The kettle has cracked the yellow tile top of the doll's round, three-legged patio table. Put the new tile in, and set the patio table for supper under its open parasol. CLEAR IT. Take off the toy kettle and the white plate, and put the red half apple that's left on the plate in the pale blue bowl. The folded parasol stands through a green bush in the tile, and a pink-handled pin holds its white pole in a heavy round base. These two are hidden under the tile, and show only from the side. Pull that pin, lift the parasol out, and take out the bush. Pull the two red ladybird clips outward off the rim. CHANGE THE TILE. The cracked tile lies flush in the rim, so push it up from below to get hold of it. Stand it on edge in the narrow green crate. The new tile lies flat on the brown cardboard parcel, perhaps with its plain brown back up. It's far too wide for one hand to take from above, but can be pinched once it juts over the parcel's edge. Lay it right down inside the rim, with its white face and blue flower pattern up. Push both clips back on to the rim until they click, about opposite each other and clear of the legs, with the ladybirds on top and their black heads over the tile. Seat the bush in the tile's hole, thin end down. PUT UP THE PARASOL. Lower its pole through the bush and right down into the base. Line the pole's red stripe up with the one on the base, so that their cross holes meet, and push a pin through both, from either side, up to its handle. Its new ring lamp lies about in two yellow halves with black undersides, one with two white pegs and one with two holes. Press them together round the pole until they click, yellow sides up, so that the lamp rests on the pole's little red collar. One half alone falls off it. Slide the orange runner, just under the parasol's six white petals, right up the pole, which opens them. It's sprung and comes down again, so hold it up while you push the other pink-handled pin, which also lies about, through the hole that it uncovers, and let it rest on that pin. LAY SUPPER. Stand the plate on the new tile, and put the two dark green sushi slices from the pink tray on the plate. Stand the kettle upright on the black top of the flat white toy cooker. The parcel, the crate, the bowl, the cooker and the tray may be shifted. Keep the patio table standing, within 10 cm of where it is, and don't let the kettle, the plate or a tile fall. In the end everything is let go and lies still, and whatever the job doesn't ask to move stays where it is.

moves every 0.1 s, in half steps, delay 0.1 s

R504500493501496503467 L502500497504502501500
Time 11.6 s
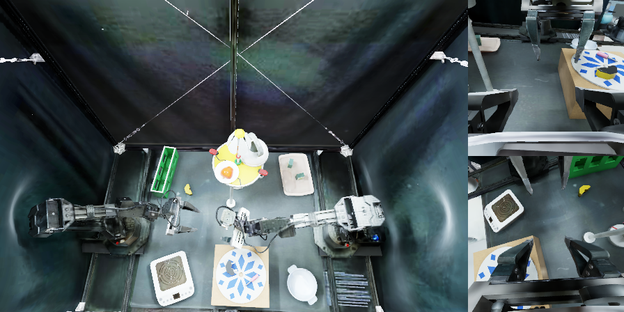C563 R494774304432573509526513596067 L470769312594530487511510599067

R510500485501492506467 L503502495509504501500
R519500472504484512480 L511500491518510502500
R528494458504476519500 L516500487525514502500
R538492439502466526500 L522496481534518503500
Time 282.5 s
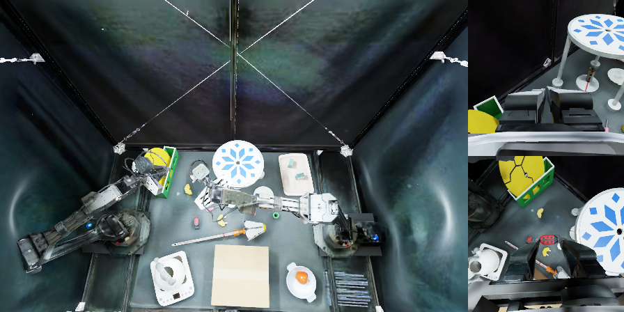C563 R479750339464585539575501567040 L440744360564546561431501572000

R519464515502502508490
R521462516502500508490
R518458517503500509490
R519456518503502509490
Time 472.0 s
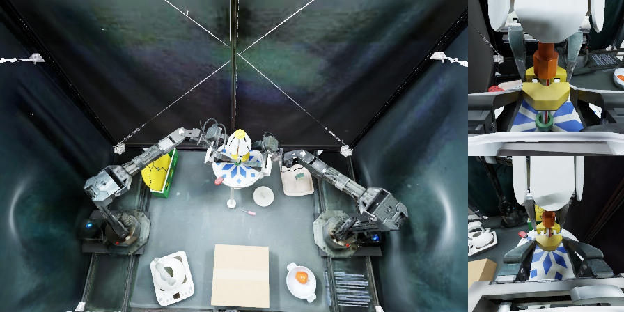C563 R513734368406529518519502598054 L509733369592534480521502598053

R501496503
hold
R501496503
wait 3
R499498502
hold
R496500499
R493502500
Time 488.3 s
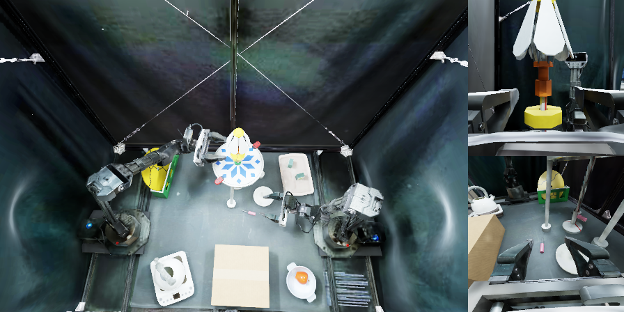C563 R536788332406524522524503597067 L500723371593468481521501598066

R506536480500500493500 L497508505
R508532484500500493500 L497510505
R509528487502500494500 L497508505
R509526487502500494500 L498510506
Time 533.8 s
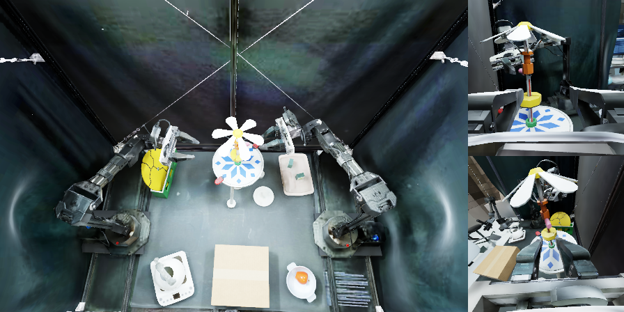C563 R528721374403516480483519597026 L471716366597489480520497598054

R536560493468534508500 L503544507490500508500
R537562491470534506500 L503542507492500509500
R535564487470534506500 L503544509492500509500
R534568484468532505500 L502544508492500509500
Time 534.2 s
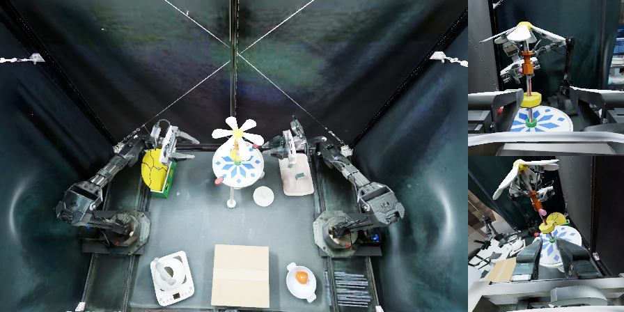C563 R533729372400507498501537593026 L471716366597489480520497598054

R533568483468532505500 L503542507492500509500
R532570481469532503500 L503544507490500508500
R532572478467532502500 L504544508492500509500
R529574474467530502500 L504544508490500508500
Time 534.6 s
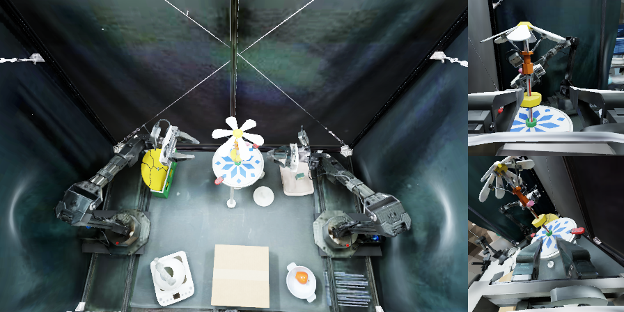C563 R538738370402503518517555582026 L471716366597489480520497598054

R528580473466528501500 L503544507490500508500
R527584470465526498500 L504544508490500508500
R525588469463526497500 L503544509492500509500
R522590467463524495500 L503544507492500509500
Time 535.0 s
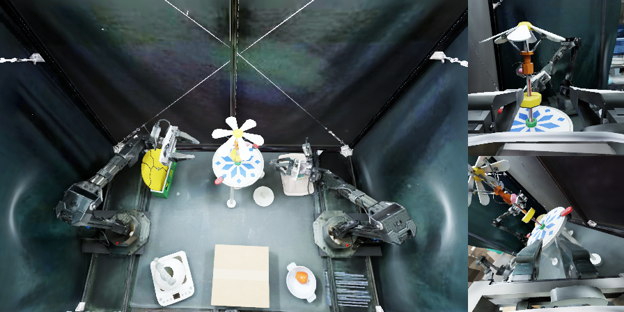C563 R543749366407506536529571564026 L471716366597489480520497598054

R521594461461522493500 L503542507492500509500
R521594461461520491500 L504544508492500509500
R522594459462518489500 L503544507492500509500
R522596459460518488500 L503542507490500508500
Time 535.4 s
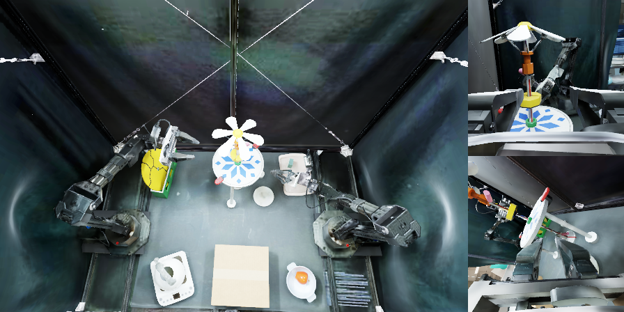C563 R546762362413517547538584540026 L471716366597489480520497598054

R518584462467512488500 L503544509490500508500
R516572465473508490500 L503544507492500509500
R517564471477506487500 L503542507492500509500
R516564472477506487500 L503544507490500508500
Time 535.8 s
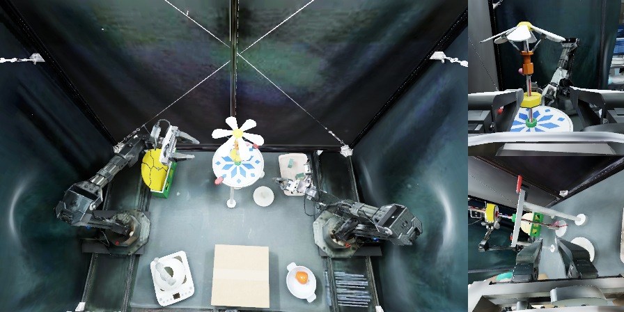C563 R548772357419529551543588519026 L471716366597489480520497598054

R518574462471506486500 L504544508490500508500
R524586453462510485500 L504544508490500508500
R525594447459510482500 L504544508492500509500
R528592444460510481500 L503544507492500509500
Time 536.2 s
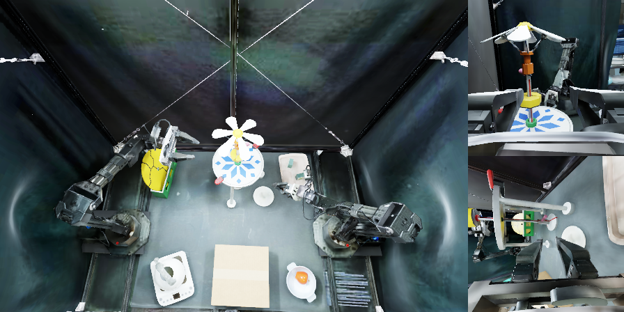C563 R550781352424542550547588499026 L471716366597488480520497598054

R522568459474506485500 L503544507492500509500
R523560462477504485500 L503544507492500509500
R524560463477504485500 L503542507492500509500
R524560461477502485500 L503544507492500509500
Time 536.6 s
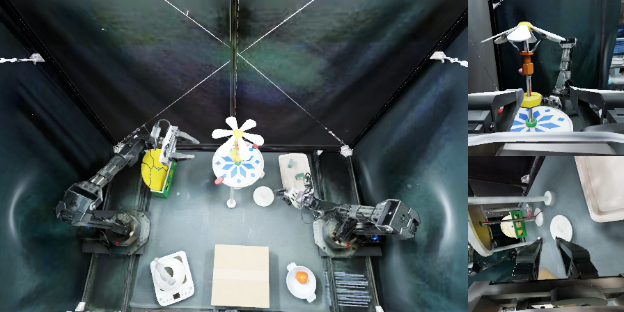C563 R552790347430554546551584480026 L471716366597489480520497598054

R521548468484498487500 L504544508492500509500
R519542474489498488500 L504544508492500509500
R517542478491498489500 L503544509490500508500
R515544477489498488500 L504544508490500508500
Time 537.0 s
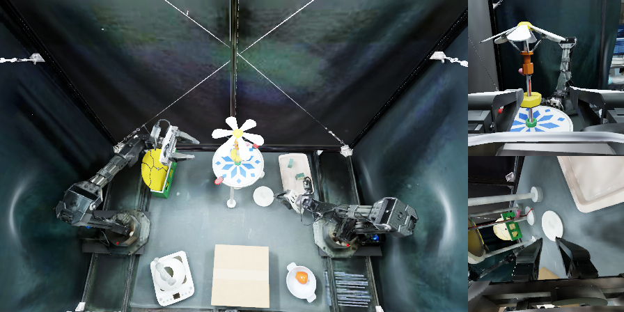C563 R553795343433561542552579470026 L471716366597489480520497598054

R516538479492498490500 L503544507492500509500
R514532483495496489500 L503544507492500509500
R513532484497496491500 L504544508492500509500
R512534486497496491500 L504544508492500509500
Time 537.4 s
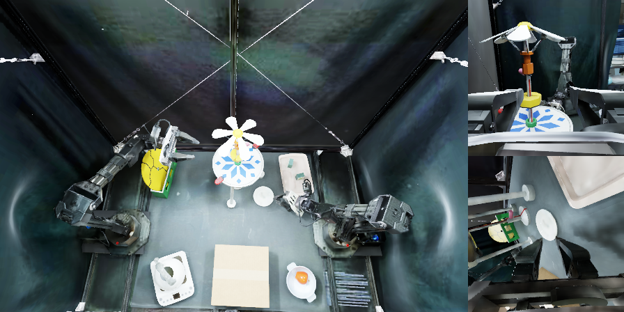C563 R553799342435564540554577465026 L471716366597489480520497598054

R509528489499494494500 L503544507492500509500
R508524491502494494500 L503544507492500509500
R510520492502494494500 L503544509490500508500
R510516492502494494500 L504544508492500509500
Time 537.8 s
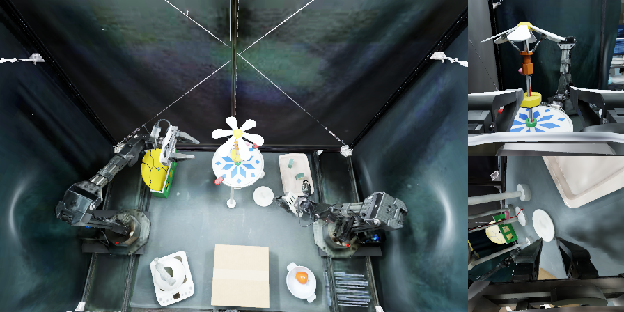C563 R553801341436565540554576463026 L471716366597489480520497598054

R508512491502492494500 L504544508492500509500
R508514491502492494500 L504544508492500509500
R510512492502494494500 L504544508492500509500
R510514492502496494500 L503544507492500509500
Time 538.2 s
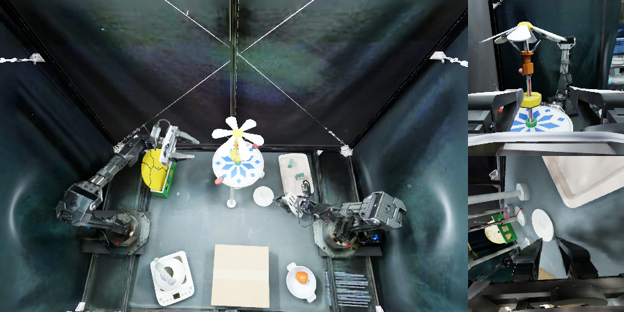C563 R553802341436566539554575463026 L471716366597489480520497598054

R512512493502496494500 L503536507491500506500
R507510493503494495500 L502526504494500506500
R510512492503492495500 L502522504495500504500
R508512491503492495500 L502520504495500504500
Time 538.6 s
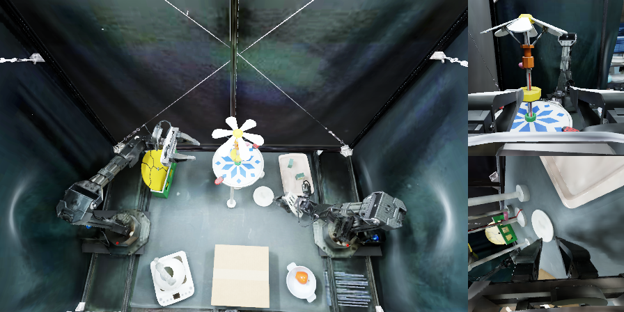C563 R553802341436566540554575462026 L472719366598490480520499598054

R510512492502492494500 L501520506
R511514491502494494500 L502518504
R512514493502494494500 L502520504495500504500
R512512493502494494500 L502520504
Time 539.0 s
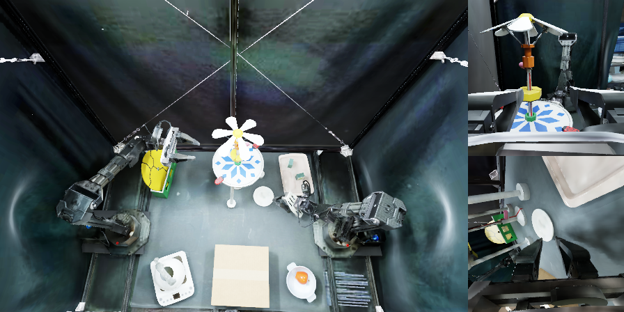C563 R553802341436565540554576463026 L472719366598491481519499598054

R512512493502494494500 L501518503
R511512495502496494500 L501518503
R509510497502496497500 L501518503
R509512494503494495500 L502518504
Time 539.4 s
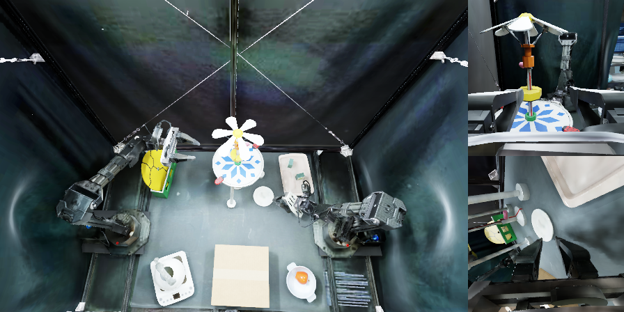C563 R553802341436566539554575463026 L472719366598491481519499598054

R510512492502494494500 L502518504
R512514493502494494500 L501520503495500504500
R510512492502492494500 L502518504
R512510493502494494500 L502518504
